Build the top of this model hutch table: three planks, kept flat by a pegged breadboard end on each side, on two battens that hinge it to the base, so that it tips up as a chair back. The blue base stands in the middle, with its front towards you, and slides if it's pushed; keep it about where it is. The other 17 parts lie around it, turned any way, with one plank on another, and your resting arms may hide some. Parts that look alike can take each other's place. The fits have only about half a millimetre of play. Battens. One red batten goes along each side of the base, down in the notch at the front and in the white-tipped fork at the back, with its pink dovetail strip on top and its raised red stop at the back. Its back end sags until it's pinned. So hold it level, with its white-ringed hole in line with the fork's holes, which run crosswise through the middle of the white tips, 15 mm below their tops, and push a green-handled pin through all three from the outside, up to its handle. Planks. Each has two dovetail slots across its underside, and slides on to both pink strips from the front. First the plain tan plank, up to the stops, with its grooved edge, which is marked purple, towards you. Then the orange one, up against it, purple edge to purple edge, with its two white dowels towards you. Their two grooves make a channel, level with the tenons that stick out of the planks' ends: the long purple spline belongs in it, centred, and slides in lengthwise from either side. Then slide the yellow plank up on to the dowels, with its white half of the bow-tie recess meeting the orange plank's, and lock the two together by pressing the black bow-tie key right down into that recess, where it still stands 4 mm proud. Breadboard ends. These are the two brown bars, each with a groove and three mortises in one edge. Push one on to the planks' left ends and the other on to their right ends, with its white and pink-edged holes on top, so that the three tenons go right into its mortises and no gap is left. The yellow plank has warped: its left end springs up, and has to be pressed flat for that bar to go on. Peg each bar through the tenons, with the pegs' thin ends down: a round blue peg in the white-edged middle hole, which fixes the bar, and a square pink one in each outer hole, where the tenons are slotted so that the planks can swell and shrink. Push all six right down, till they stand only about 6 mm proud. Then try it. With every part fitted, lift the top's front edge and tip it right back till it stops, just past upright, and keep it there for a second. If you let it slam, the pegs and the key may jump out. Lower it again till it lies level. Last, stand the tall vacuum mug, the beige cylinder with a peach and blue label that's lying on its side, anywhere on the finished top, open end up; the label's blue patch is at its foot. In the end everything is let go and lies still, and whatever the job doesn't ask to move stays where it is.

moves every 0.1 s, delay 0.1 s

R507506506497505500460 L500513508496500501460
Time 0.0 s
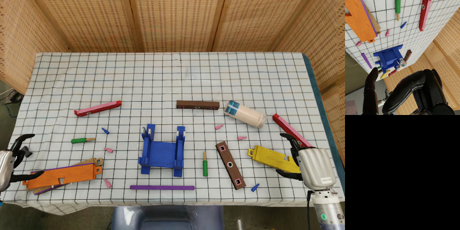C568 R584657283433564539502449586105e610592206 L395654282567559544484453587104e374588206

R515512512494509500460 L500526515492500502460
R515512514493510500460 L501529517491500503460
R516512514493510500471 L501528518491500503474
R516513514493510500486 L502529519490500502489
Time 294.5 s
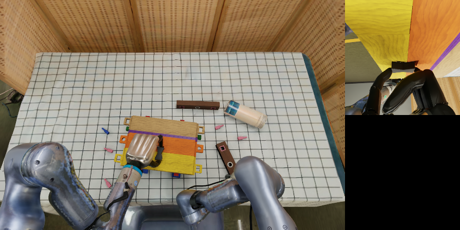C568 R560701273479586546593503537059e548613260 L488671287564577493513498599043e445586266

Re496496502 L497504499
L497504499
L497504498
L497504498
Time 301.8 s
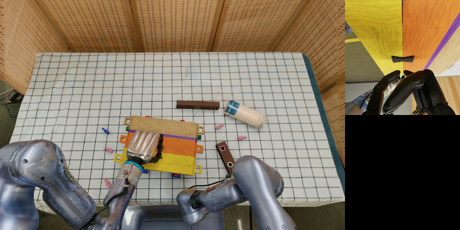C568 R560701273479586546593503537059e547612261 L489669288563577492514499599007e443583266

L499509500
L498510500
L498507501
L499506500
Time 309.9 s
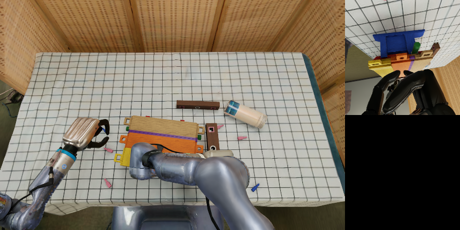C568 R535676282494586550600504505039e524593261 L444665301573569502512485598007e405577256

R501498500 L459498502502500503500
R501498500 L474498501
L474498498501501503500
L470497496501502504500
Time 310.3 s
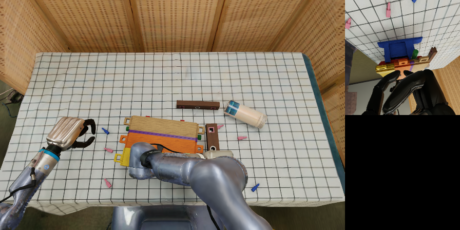C568 R536676283494586550600504505039e522592260 L433664301571571503513484598007e401575253

Re494493498 L460498496501501506500
Re494492498 L475498497501500504500
L476498494500500504500e490494490
L472497490499501505500
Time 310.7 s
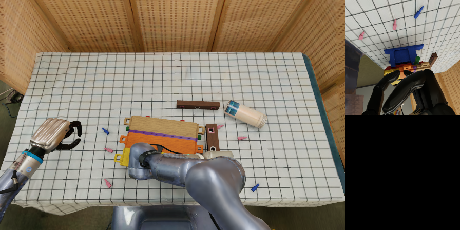C568 R536676282495586550600503505039e521591260 L420664298566575501516485598007e397573249

L463497489499500507500
L476498493500500504500
L477498491498500505500
L473497486497501506500
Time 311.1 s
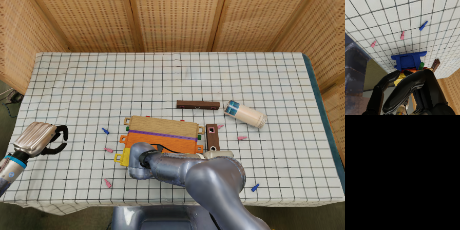C568 R536676282495586550600503505039e521590260 L410663295561579500516487598007e394570246

Re496494498 L468497484497500507500
Re495494498 L478498489498500505500
L484498490498500504500
L486497489498500504500
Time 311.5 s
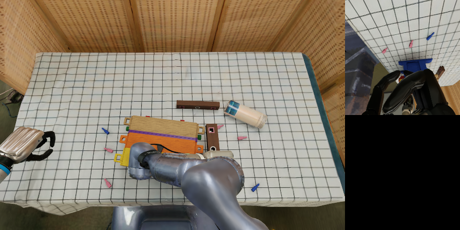C568 R536676282495586550600503505039e520589259 L401663289555584496518493598007e393567243

L485498489498499503500
L488498491498500502500
L490499493499500502500
L492498495499500502500
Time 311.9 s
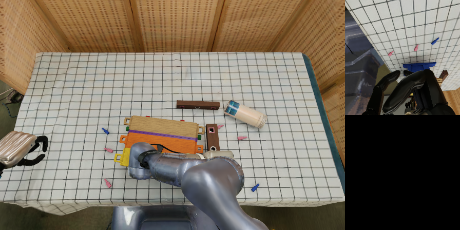C568 R536676282495586550600503505039e520589259 L395662285551586494518497598007e392565242

L494499495499500502500
L494499496
L495499496499500501500
L494498495
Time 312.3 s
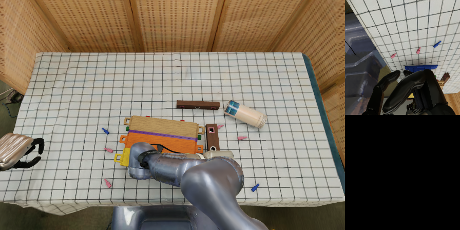C568 R536676282495586550600503505039e519589259 L393662283549587493518498598007e392564241

L496498497
Re497496499 L498499499
Re497496499
hold
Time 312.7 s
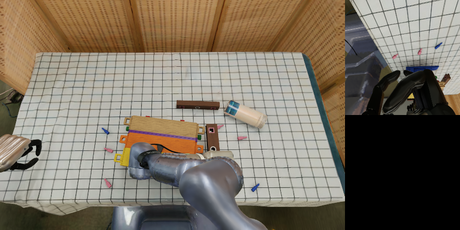C568 R536676282495586550600503505039e519588259 L391662282549587492517499598007e392563241

hold
hold
hold
hold
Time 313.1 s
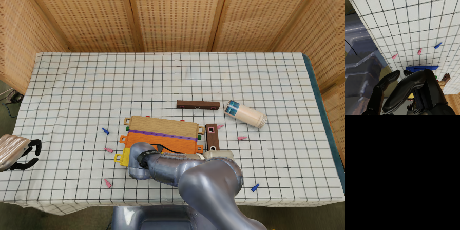C568 R536676282495586550600503505039e519588259 L392662282549587492517499598007e392563241

R499500500
R498500501
R495500501
R493500500
R494500499
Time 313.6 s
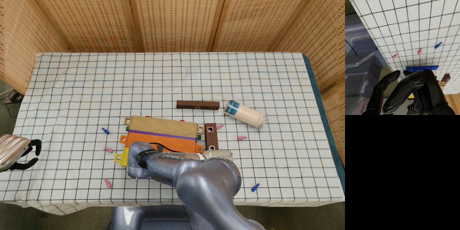C568 R534676283495586550600503505039e518589258 L392662282549587492517499598006e392564241

R496500498
R498501499
hold
hold
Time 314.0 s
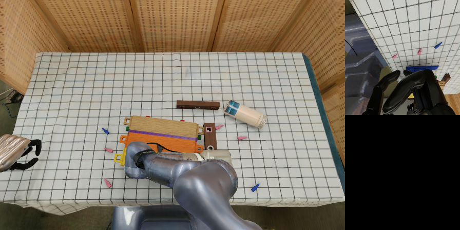C568 R533676283495586550600503505039e517589258 L392662282549587492517499598006e392564241

hold
R497500499
R494500499
R492500499
R492500499
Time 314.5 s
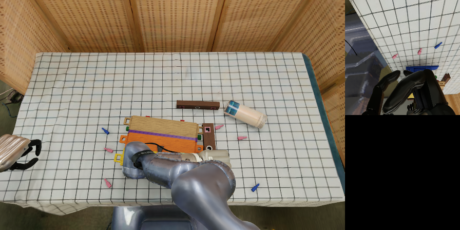C568 R532676283495586550600503505039e516590257 L392662282549587492517499598006e392564241

R492499499
R493499499
R494500499
R497500499
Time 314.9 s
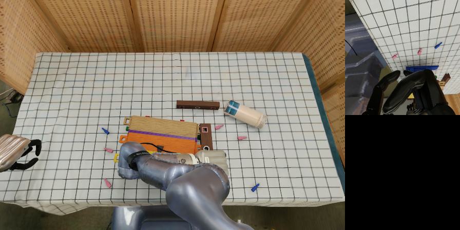C568 R529675282495586550600503505039e514591256 L392662282549587492517499598006e392564241

R498500500
hold
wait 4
R499501500500500501514
R499501500500500501512
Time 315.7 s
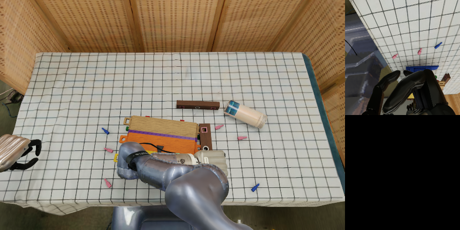C568 R529675282495586550600503505039e513591256 L392662282549587492517499598006e392564241

R499501500500500501506
hold
hold
hold
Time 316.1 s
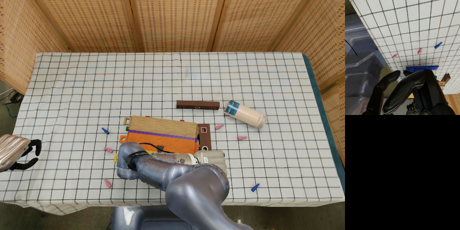C568 R528675282494586550600504505040e514590256 L392662282549587492517499598006e392564241

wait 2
R502490500
R502481500
R501485500
R499496499
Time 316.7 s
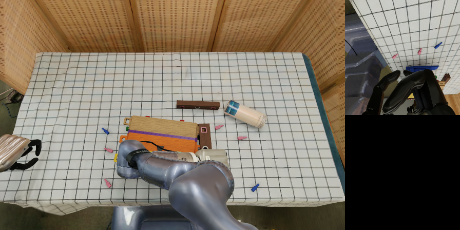C568 R529671283494586550600504505040e515587257 L392662282549587492517499598006e392564241

hold
hold
hold
R499496504502494500540
R500492508503488500540
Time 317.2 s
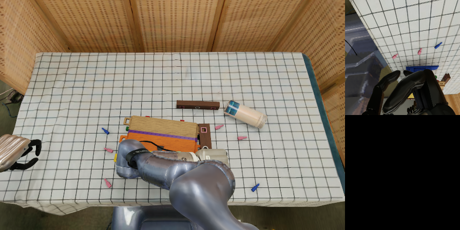C568 R529671283494586551600504506049e515586257 L392662282549587492517499598006e392564241

R500493512503483499524
R501497513503481499508
R501499513503480499505
R501498513503480499500
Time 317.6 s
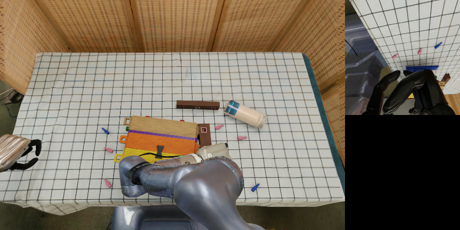C568 R529669287481584551595502532077e517579257 L392662282549587492517499598006e392564241

R500498512503480499500
R500498512503480499500
R500498511503480499500
R501498511503480499500
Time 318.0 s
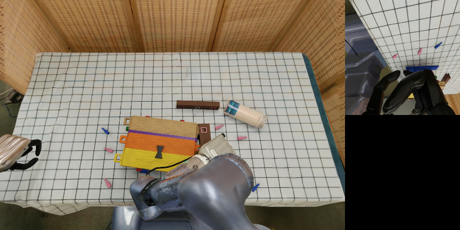C568 R529668292467581548582500557077e519576258 L392662282549587492517499598006e392564241

R501499510502480499500e511497504
R501499509502480499500e512499505
R501499509503480499500
R502499508503480499500
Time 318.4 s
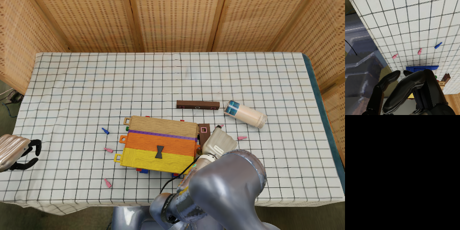C568 R529667296456580542565497576077e522574259 L392662282549587492517499598006e392564241

R502499506503481498500
R502499506503481498500
R502499506503480498500
R503500504502480498500
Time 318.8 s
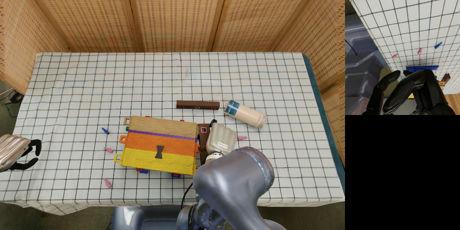C568 R528667299446578532542492590077e525575260 L392662282549587492517499598006e392564241

R503500503502481498500e517509507
R503499503503481499500e519510507
R503498504504481499500
R503499502503480498500
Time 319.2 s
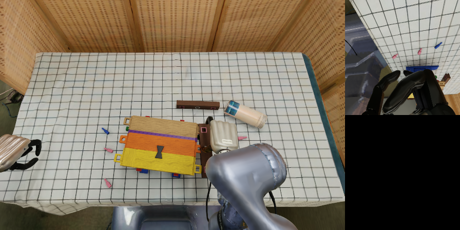C568 R528666301439578518512487598077e532579263 L392662282549587492517499598006e392564241

R502500500503480498500
R503500501503481498500
R502500501504481499500
R502500499504480499500
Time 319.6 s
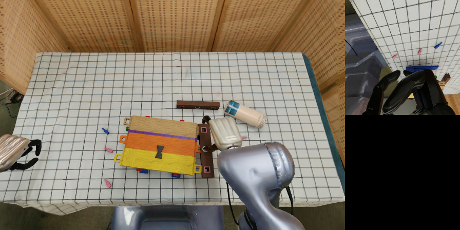C568 R528666301437578506488483598077e537582264 L392662282549587492517499598006e392564241

R502500498503480498500
R502500498503480498500e520505502
R501500497503480499500e521505501
R502499497503481499500
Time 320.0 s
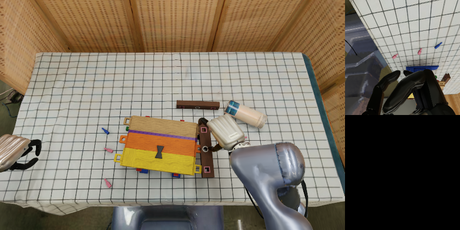C568 R528666300439578489458479588077e544587265 L392662282549587492517499598006e392564241

R502499496504481499500
R502499495504480499500
R500500494503480499500e519504499
R498500494503479499500e519502498
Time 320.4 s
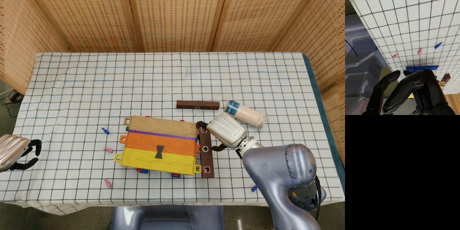C568 R528665298443579479438476575077e550589265 L392662282549587492517499598006e392564241

R500500495504480499500
R501501494504480498500
R501502492503480499500
R501502492503480499500
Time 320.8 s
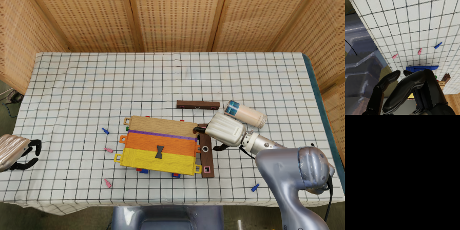C568 R528665296452581468420473553077e556592264 L392662282549587492517499598006e392564241

R502508492503481499500e519511495
R501513493503482499500e520516493
R502516497502491499500
R501517498
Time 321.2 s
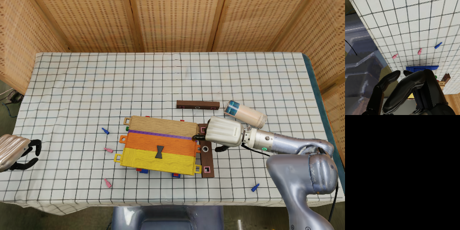C568 R528668294461583460409472531077e563598262 L392662282549587492517499598006e392564241

R500513498
R498508501
R495503502
R492501502
